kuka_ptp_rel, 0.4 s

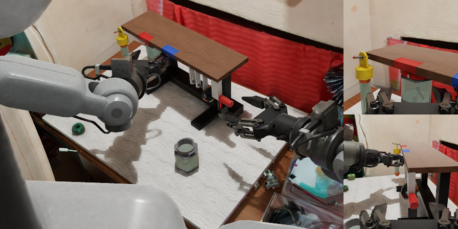R joints 24 -9 -81 121 72 7 -19, 462 -200 168, 67 70 -26, 72 -69 0, 72. L joints 142 68 -87 -99 -107 -23 -65, 677 16 168, 97 -6 -23, -6 -100 1, 69. Camera -123 -199 736, 69 16 -70, 12 -99 -12

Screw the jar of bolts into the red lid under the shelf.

R: GRIP(72.7)
L: PTP_REL {A1 -0.36, A2 -0.50, A3 0.34, A4 -1.90, A5 0.92, A6 -0.83, A7 -1.15}
L: GRIP(69.1)
